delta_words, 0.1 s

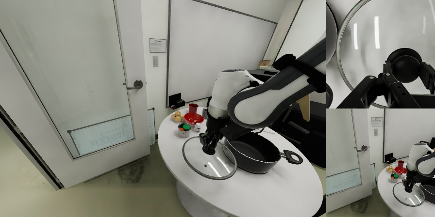R 226 395 363, 1 100 -1, -92 0 -40, 45. Camera 537, 1 47 88, 100 -1 0

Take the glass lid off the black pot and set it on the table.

R left 12 down 35 away 4 tipaway 1 cw 2 close 39
